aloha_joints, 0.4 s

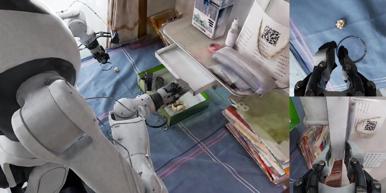R joints -59 -52 16 -108 -148 11 72, 457 -130 218, 100 -4 0, 0 0 100, 27. L joints 95 -50 -83 -112 52 -2 -67, 347 310 65, 35 -13 -93, -34 -94 0, 3. Camera -24 -572 920, 37 53 -77, 83 -56 1
[1.657, -0.871, -1.444, -1.952, 0.908, -0.033, -1.168, 0.02, -1.031, -0.909, 0.275, -1.882, -2.591, 0.189, 1.250, 0.22]

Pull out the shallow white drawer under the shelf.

[1.657, -0.871, -1.444, -1.952, 0.908, -0.033, -1.168, 0.00, -1.087, -0.905, 0.302, -1.910, -2.634, 0.172, 1.252, 0.00]
